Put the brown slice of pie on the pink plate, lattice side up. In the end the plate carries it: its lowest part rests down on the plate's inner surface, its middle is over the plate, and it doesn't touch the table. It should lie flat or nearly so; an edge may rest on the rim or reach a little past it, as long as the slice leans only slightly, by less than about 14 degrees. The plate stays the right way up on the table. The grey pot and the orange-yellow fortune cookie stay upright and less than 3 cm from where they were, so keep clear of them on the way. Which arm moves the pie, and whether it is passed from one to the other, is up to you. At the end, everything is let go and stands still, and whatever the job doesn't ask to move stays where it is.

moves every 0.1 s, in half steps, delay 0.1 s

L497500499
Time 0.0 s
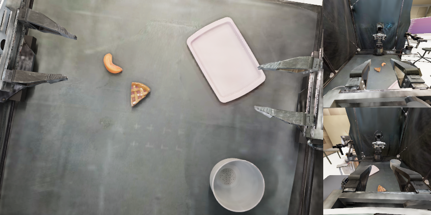C586 R460606276599501486486501401062 L539609267401500511511495599063

L488500503503500493500
L474498504507500489500
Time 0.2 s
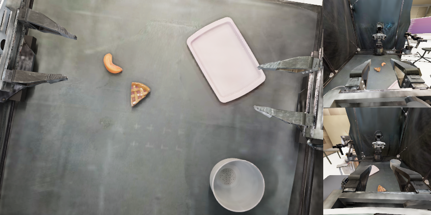C586 R460606276599501486486501401062 L538610267401502511511494599063

L459490507510500482500
L445484511514500477500
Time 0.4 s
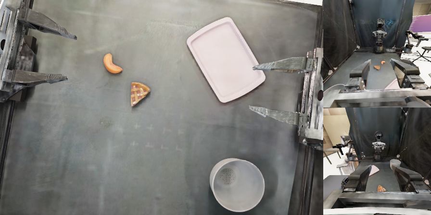C586 R460606276599501486486501401062 L536611267401507511510491599063

L432488512518500472500
L421492514522498467500
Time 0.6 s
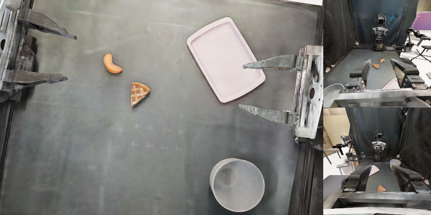C586 R460606276599501486486501401062 L531612268402515511509486599063

L412498515523494462500
L405506515523492457500
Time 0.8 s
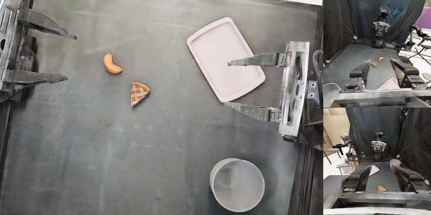C586 R460606276599501486486501401062 L525613269404526511506478597063

L400514513523488455500
L399522512520484452500
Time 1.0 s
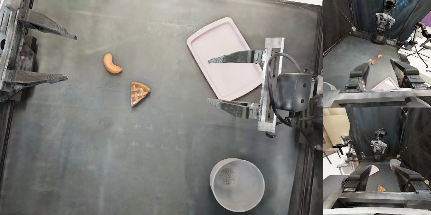C586 R460606276599501486486501401062 L516616270409540511498470595063

L399534512519482451500
L399544512519478451500
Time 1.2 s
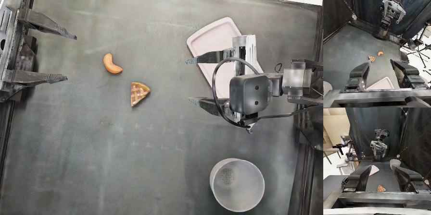C586 R460606276599501486486501401062 L508620271416554509487465593063

L405552510519474451500
L411558509515470453500
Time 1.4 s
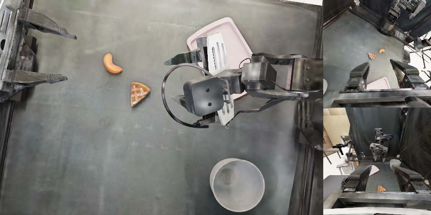C586 R460606276599501486486501401062 L499627271426567506473462589063

L420564508512468452500
L428570505509466454500
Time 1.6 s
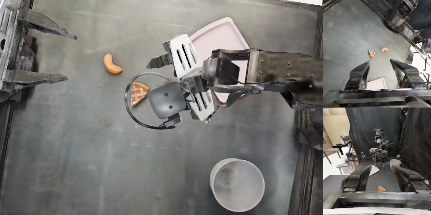C586 R460606276599501486486501401062 L492635272439579503457464583063

L438570503507464458500
L450568503503464460500
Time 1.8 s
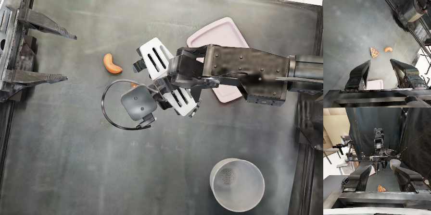C586 R460606276599501486486501401062 L486645272452588498442470576063

L459566502501466464500
L468560501499468468500
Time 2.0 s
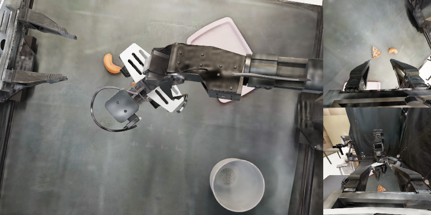C586 R460606276599501486486501401062 L483654272466594494430479568063

L476552499497468473500
L483540499495472477500
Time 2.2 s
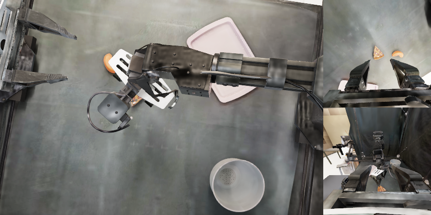C586 R460606276599501486486501401062 L481663271479597491421489560063

L486528500494476483500
L488516500494480487500
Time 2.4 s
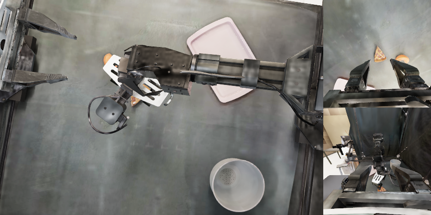C586 R460606276599501486486501401062 L480670271489599487415497553063

L488502500496484493500
L489482502497492499500
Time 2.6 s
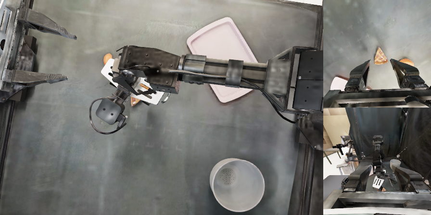C586 R460606276599501486486501401062 L480675271496599485412503547063

L488468503499498506500
L488462503500500507500
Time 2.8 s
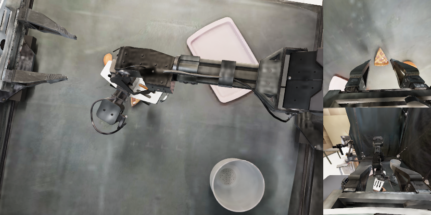C586 R460606276599501486486501401062 L481677271499599484411506545063

L488458503499500510500
L489460505499500510500
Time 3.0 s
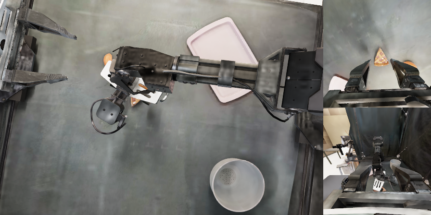C586 R460606276599501486486501401062 L481677271499599484411506545063

L488458503501500509500
L490458504500500507500
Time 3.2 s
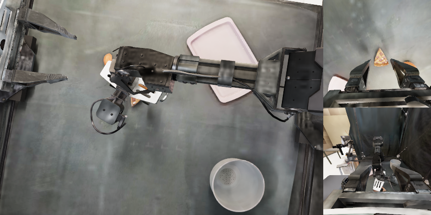C586 R460606276599501486486501401062 L480677271499599484411506545063

L490460504500500507500
L489464502500500507500
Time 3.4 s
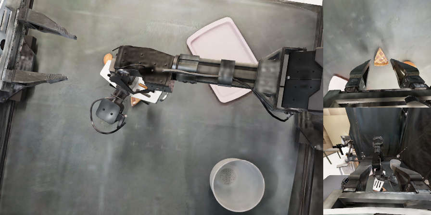C586 R460606276599501486486501401062 L480676271498599483411506545063

L491470501500500507500
L494480501
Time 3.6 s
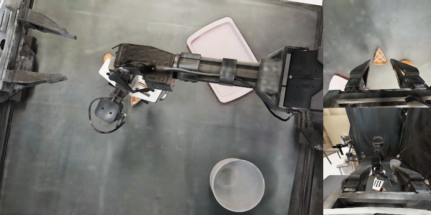C586 R460606276599501486486501401062 L480674271497599483411505545063

L497492499
hold
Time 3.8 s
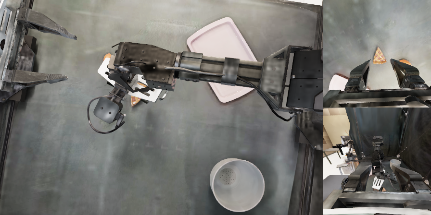C586 R460606276599501486486501401062 L479672271496599483411504545063

hold
hold
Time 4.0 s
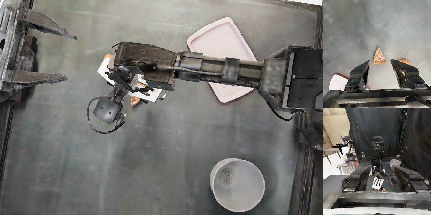C586 R460606276599501486486501401062 L479672271495598483411503545063

hold
L503516501
L504530502500498500500
L508536502
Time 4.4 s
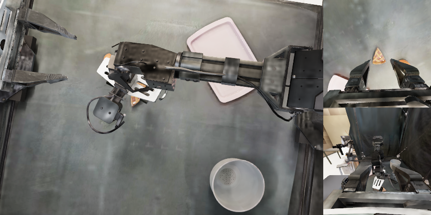C586 R460606276599501486486501401062 L478673271494598483410502544063

L510540501
L510538501
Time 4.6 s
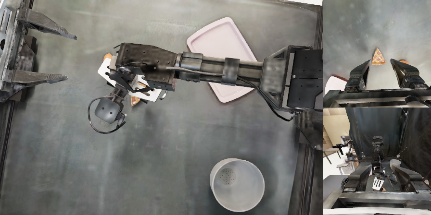C586 R460606276599501486486501401062 L478674271493598484410501544063

L511540498501498494500
L511540498500498493500
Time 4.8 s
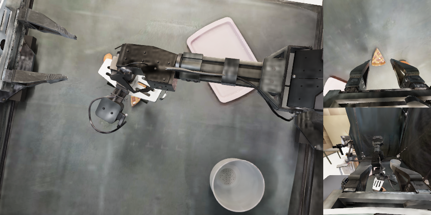C586 R460606276599501486486501401062 L478675271493598484410500544063

L511540498500498493500
L512546497500500493500
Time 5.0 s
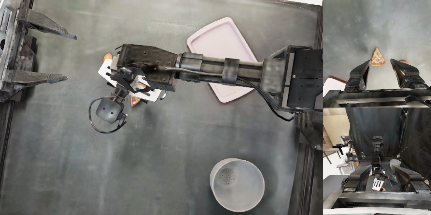C586 R460606276599501486486501401062 L478676271492598484410500543063

L511550495500500493500
L512550493499498491500
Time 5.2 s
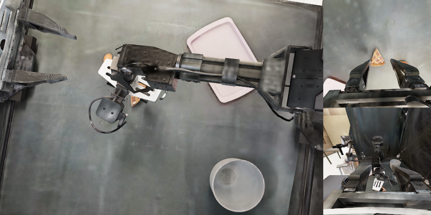C586 R460606276599501486486501401062 L478676272491598484410499543063

L513546494499500491500
L515542493499500491500
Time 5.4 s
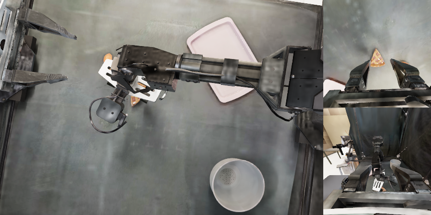C586 R460606276599501486486501401062 L478677272491598484410499543063

L513538494499500491500
L516540492498500489500
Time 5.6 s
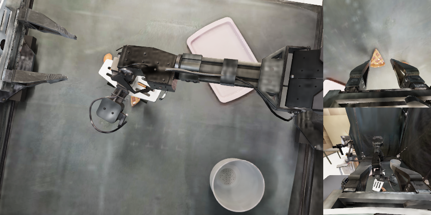C586 R460606276599501486486501401062 L478678272491598484410499543063

L515536493499500491500
L512530497500500493500
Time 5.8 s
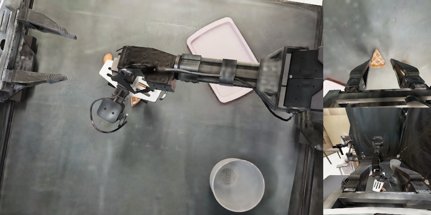C586 R460606276599501486486501401062 L478679272493598484410500544063

L507518496
L507516496
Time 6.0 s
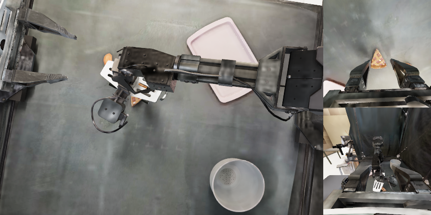C586 R460606276599501486486501401062 L478680272493598484410501543063

L508516497
L508516497
L506514499
L506514499
L506514499
L506514499
L506514499
L506514499
L506514499
L508506495
L509496492
L508496490
L509496487
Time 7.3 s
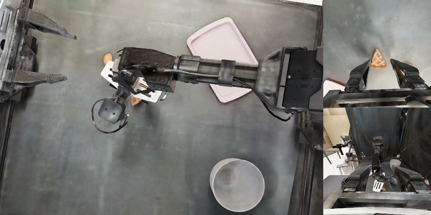C586 R460606276599501486486501401062 L479680271495599484410502544063

L504500491
L499502494
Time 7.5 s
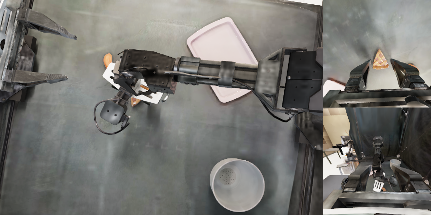C586 R460606276599501486486501401062 L480682271496599484410504543063

L494498494
L495500496
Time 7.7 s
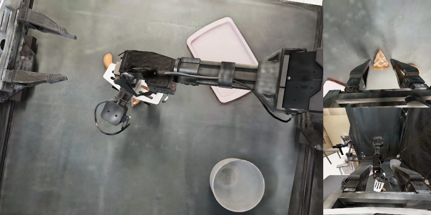C586 R460606276599501486486501401062 L480682270496599484410503543063

L497500495
L497498495
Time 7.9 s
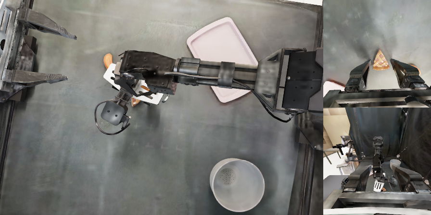C586 R460606276599501486486501401062 L480682270496599484410503543063

L497494495
L497494495
L497494495
L497496495
L497494495
L497496495
L497494495
L497494495
L497496495
L500498496
L498494497
L500496496
L500496496
L500496496498500501460
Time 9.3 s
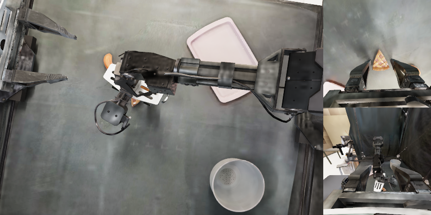C586 R460606276599501486486501401062 L480683270496599484410503544063

L500496496498500501460
L500494496500500500460
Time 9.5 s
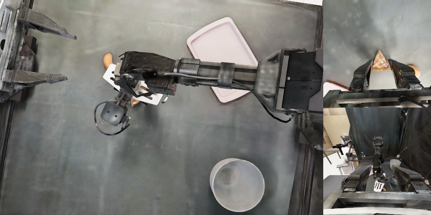C586 R460606276599501486486501401062 L480683270495599484410503544048

L499494498500500500460
L500496500500500500460
